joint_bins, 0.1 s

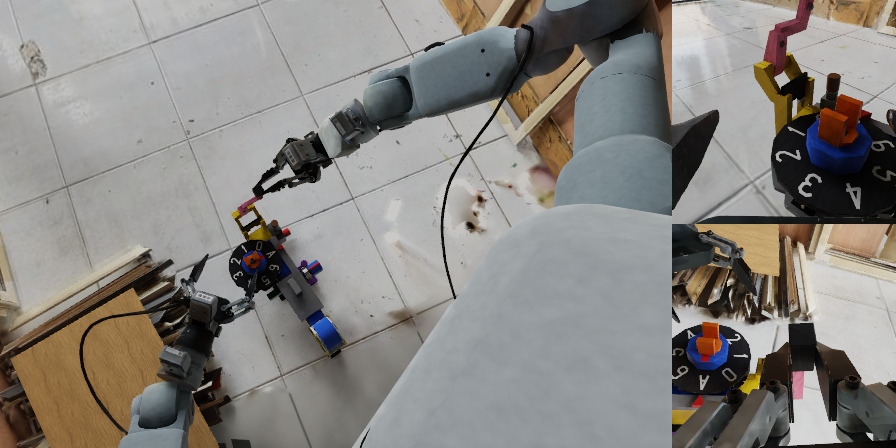R joints -13 28 -67 81 40 28 -19, 471 -182 228, 43 77 -48, 90 -34 26, 16. L joints 28 -60 59 -57 -48 -36 25, 446 -51 151, 32 -92 -21, -94 -33 0, 101. Camera 124 44 1181, 19 -26 -95, -80 -60 0

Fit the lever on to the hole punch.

122 127 127 133 107 130 152 0 128 128 128 128 128 128 128 254
